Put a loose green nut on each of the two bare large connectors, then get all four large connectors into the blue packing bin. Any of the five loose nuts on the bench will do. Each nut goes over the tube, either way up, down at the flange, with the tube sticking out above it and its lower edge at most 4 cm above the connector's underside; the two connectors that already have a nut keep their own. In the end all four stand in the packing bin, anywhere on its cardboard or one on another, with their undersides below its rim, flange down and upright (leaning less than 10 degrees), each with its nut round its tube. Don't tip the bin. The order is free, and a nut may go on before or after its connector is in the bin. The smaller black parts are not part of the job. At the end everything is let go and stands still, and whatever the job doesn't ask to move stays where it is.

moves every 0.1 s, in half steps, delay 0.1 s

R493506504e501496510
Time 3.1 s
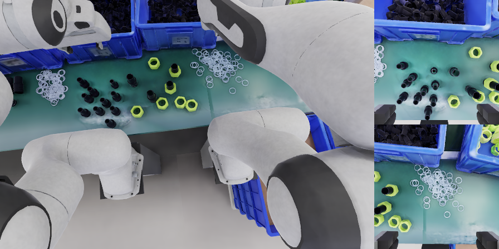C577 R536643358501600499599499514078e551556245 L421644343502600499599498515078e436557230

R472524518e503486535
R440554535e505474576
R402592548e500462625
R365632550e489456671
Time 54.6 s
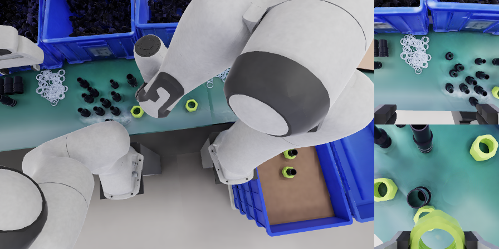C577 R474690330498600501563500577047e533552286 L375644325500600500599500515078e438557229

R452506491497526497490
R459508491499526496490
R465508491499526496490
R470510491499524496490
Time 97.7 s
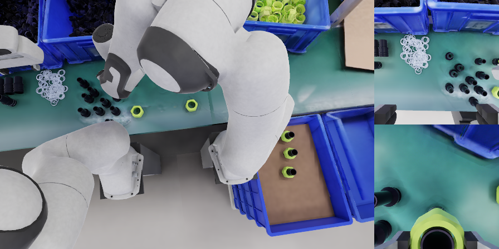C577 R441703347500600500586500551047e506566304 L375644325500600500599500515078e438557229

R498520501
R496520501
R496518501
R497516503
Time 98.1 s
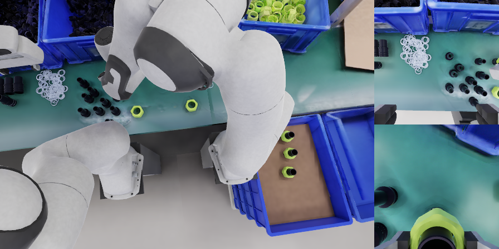C577 R441706347500600500586500552047e504568305 L375644325500600500599500515078e438557229

R497518503
R496518501
R498516501
R500514500
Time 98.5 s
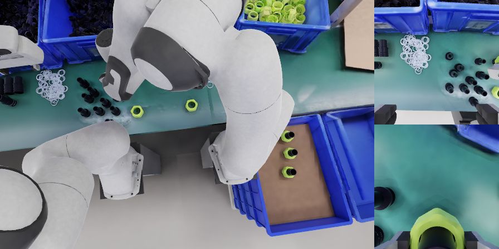C577 R441708347500600500586500552047e503569306 L375644325500600500599500515078e438557229

R498508501500500500514
R498504501500500500514
R498502501500500500512
hold
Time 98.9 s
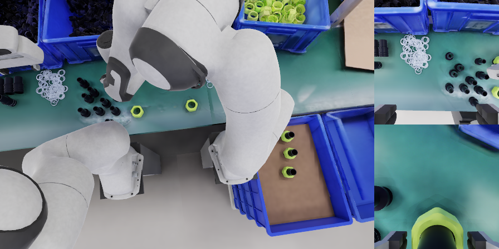C577 R441709347500600500586500552061e502570306 L375644325500600500599500515078e438557229

hold
hold
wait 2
R499494503500500500505
R499488503500500500505
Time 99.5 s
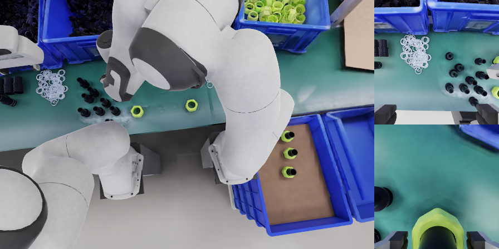C577 R441709347500600500586500552059e502570306 L375644325500600500599500515078e438557229

R501486502
R503482501
R504476501
R504476499
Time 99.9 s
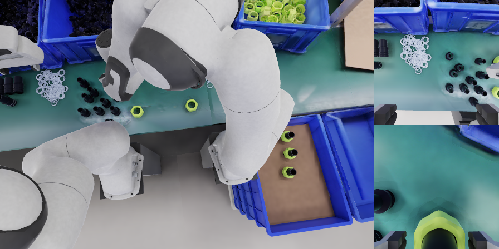C577 R440708347499600500586501552062e502570306 L375644325500600500599500515078e438557229

R506470498
R508466497
R509468497
R511474496
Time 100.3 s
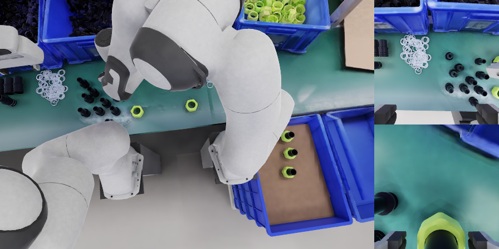C577 R439707348498600501586501552062e502569306 L375644325500600500599500515078e438557229

R513478494
R514482493
R514482493
R514482493
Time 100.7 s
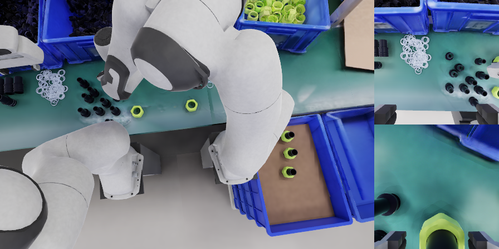C577 R439706348498600501586501552062e503569306 L375644325500600500599500515078e438557229

R513484494
R511486496
R509492497
R508498497
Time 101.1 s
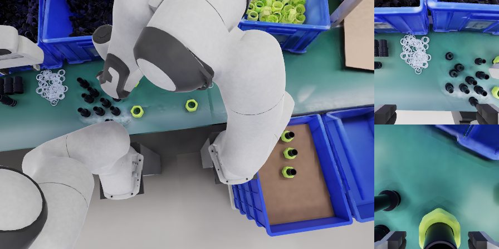C577 R440704347500600500586500551062e504568305 L375644325500600500599500515078e438557229

R504502499
R502504499
R498504501
R496502501
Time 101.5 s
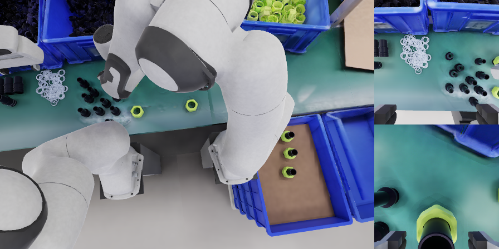C577 R441704347500600499586500551062e505567304 L375644325500600500599500515078e438557229

R496502501
R496502501
R496502501
R496502501
R496502501
R496502501
R496502501
R497502503
R497502503
R497502503
R497502503
R497502503
R499502503502500499460
R499504503502500499460
R498504501500500500471
R500504500500500500491
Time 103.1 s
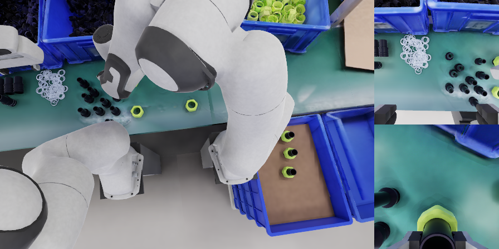C577 R441703347500600500586500552028e505567304 L375644325500600500599500515078e438557229

R500504500500500500492
R500504500500500500492
R503492501500506500490
R504480501500512500490
R532468502500520500490
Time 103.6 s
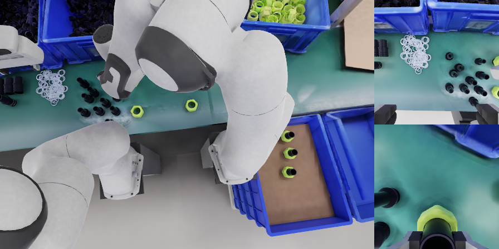C577 R441703347500600500586500551028e505567304 L375644325500600500599500515078e438557229

R560456503500528500490
R566454501500526500490
R585454496500528500490
R597456492498530501490
